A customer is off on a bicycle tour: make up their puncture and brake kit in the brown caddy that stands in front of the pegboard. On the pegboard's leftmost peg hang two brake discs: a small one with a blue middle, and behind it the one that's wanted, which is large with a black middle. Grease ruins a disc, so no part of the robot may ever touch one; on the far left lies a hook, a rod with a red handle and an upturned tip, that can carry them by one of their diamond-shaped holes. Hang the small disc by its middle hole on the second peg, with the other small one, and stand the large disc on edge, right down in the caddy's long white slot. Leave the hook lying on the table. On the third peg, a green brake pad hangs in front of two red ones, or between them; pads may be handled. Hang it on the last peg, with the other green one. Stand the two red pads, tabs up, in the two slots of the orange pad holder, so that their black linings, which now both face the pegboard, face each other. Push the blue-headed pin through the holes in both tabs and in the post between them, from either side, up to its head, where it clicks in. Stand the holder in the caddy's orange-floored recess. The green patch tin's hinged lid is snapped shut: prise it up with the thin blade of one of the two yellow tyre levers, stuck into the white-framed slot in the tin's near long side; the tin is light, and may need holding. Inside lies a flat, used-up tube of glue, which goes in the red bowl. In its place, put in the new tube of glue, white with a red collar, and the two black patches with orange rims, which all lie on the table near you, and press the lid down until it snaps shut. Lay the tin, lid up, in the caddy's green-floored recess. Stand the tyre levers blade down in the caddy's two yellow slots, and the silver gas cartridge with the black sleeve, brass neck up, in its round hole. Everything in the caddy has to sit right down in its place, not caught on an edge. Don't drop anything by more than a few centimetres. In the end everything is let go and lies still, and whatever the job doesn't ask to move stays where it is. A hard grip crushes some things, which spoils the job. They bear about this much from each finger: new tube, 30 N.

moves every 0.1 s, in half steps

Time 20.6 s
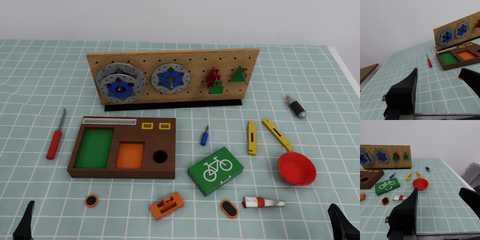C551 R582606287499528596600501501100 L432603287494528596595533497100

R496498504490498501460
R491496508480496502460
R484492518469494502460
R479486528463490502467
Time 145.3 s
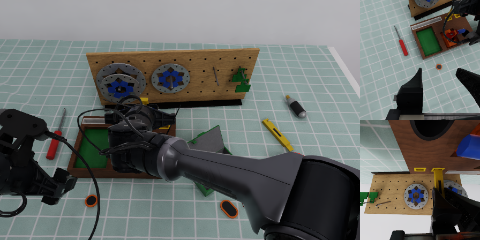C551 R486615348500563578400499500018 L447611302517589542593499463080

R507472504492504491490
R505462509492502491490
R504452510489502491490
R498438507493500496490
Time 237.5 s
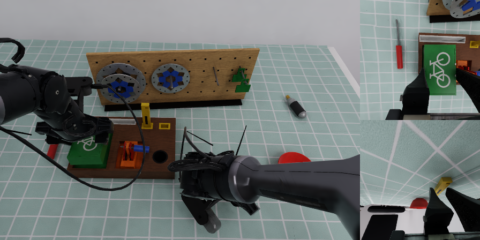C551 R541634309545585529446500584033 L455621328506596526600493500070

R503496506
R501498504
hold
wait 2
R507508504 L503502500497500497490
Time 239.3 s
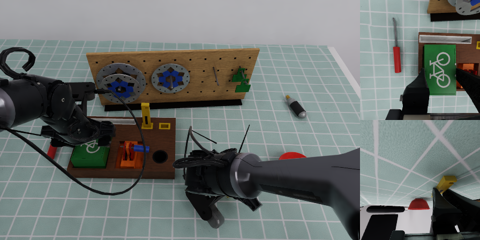C551 R543636312545584529447499585017 L456626330506596527600494500070

R499500499500500500484 L504498499515500505490
R499500499500500500484 L504498499515500505490
L506500497515500505490
L506498497514502503490
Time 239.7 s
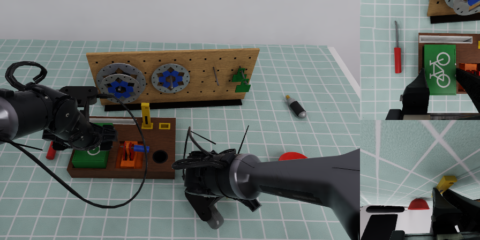C551 R543636312545584530446499584017 L456627330502594534600498500070

L506498497513502502490
L500500497507502502490
L497504497
L497506497500500500490
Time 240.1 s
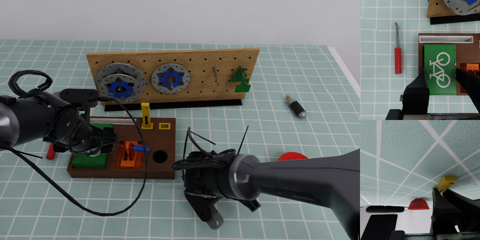C551 R543636311545584530446499584017 L456628329501593537600499499070

L497504497
L497502497
L500502497
L500502497
L500502497
L500502497
L500502497
L500502497
hold
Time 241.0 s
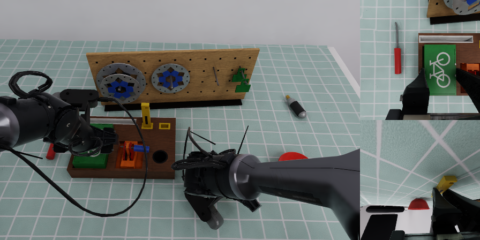C551 R543636311545584530446499584017 L456628329501593537600499499070

hold
hold
R499484501501502504490 L500502497500500500515
R496466501501506507490 L500502497500500500515
R490464507507510510490 L499502499500500500512
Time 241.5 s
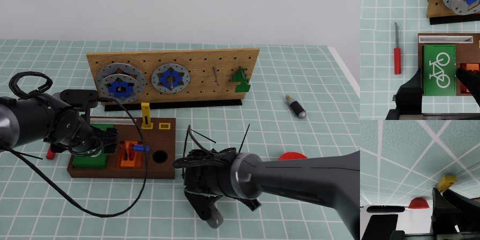C551 R542634312545584530447498585017 L456628330502593537600499499083

R487466512512514513490
R481472518521522519490
R475474520525528524490
R468474524529532528490 L503482494
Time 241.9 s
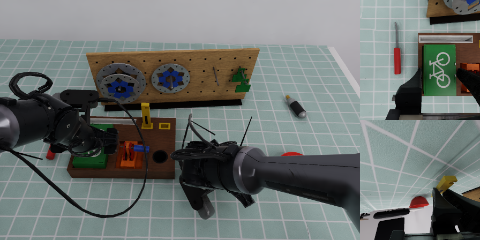C551 R539631314541585533459485590017 L456628329502593537600499499083

R464472528529532528490 L507464490499500499500
R462472530530530529490 L493458490501498499500
R461474531529530531490 L481458491504498499500
R462476530527528529490 L456462503509496497500
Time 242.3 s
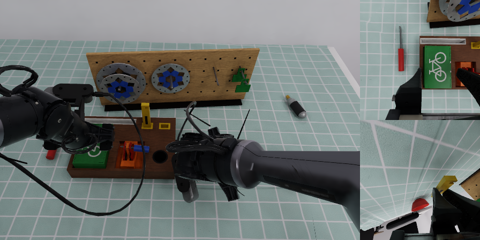C551 R534628318536585539479466592017 L454622328502592539600498500083

R462478530524528529490 L434466512511494498500
R468484524519520523490 L443476512511496498500
R469486523518518522490 L441490519510496499460
R468488522518518522490 L434504523510496499460
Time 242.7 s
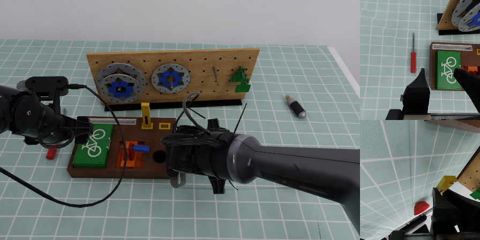C551 R530625321532584544496455589017 L443619331501590544600497503059

R468488522518516522490 L437508523508496500467
R468488522516518523490 L441532522501498501486
R468486524518518525490 L445554521496500501495
R469488523516518523490 L453560517493500501500
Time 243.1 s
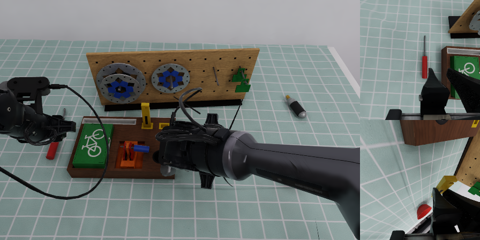C551 R526623324528583548512447584017 L433623334500589546600498504036

R465486527519520526490 L457564515494502503500
R461484528520524530490 L461566514494502503500
R458480531521528535490 L474550510
R455478531523528536490 L487528504
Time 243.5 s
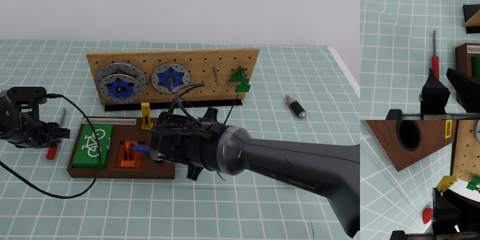C551 R521621327525582552532442575017 L428631336499590543600499503036

R455478531523528536490 L497512503
R455480531521528535490 L499508501
R456480532520528536490 L499508501
R456478532520528536490 L499508501
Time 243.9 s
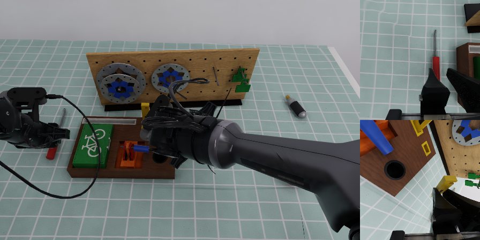C551 R515619332521579557555442560017 L427632336499590543600499503036

R456478532520528539490 L499506501
R455478531520526539490 L500504503
R455476531520526539490
R455476531520526539490
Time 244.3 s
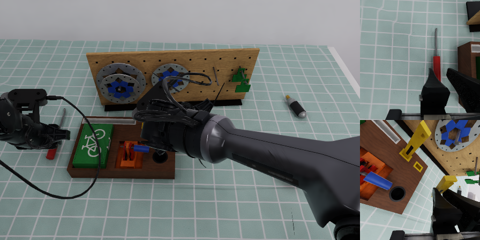C551 R509616336516576562574449543017 L427633335500591543600499503036

R456476532518526540490
R456476532518526540490
R455476531518526540490
R455474531518526540490
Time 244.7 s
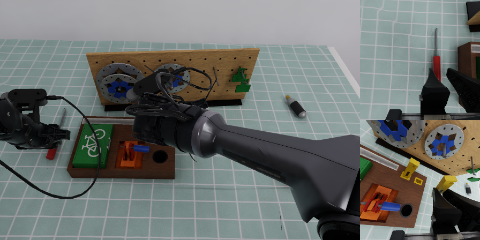C551 R503613341512573567589462525017 L427633336500590543600499503036

R456474532516524540490
R456474532516524540490
R468480522513514529490
R471480519512514527490
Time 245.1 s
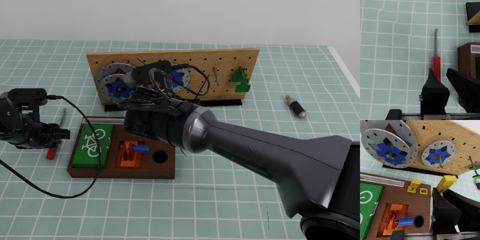C551 R498611344509570571597477510018 L427633336500590543600499503036

R471480519512512527490
R472482517509510524490
R478492515508508520490
R483500514507504516490
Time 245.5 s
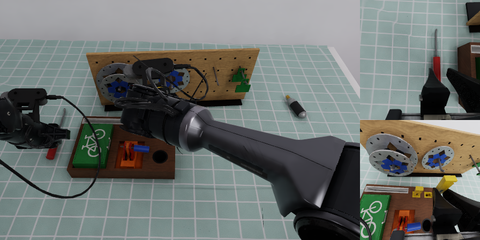C551 R495610346508568573599488501018 L427633336500590543600499503036

R484502512507502513490
R487506509505500509490
R491510508504498504490
R494514505
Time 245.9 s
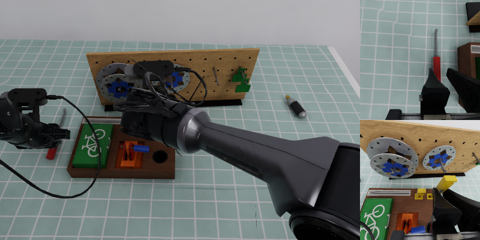C551 R494611347507567574600492499018 L427633336500590543600499503036

R494512503
R494506503
R494500503
R493498504
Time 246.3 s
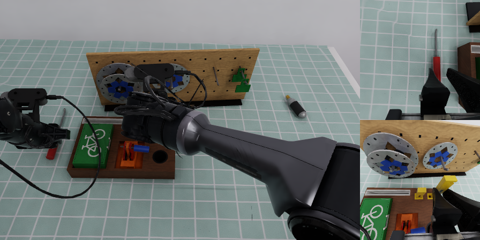C551 R495613347507567574600492498018 L427633336500590543600499503036

R493498504
R494498503
R494498503
hold
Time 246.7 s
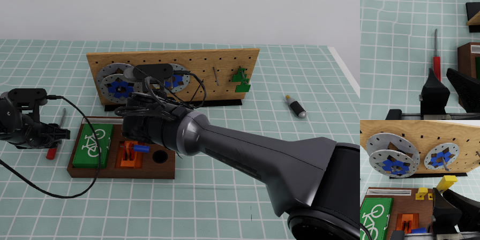C551 R494613347505567574600492500018 L427633336500590543600499503036

hold
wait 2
L503502506
L505504514501502501500
L505512517
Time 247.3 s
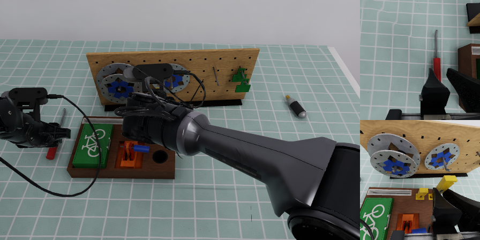C551 R494613348505567574600492500018 L427633337500590543600499503036

L507518516501498499500
L507518510
L505516509
L505514509500502500500
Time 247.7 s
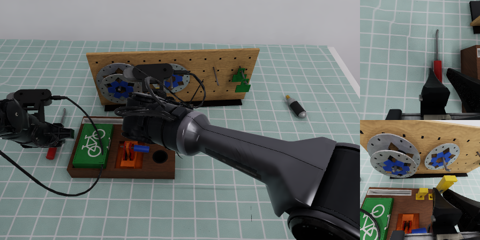C551 R494613348505567574600492500018 L428636339499590543600499504036

L504510507
L500508500
L497508494499500501500
L497506491
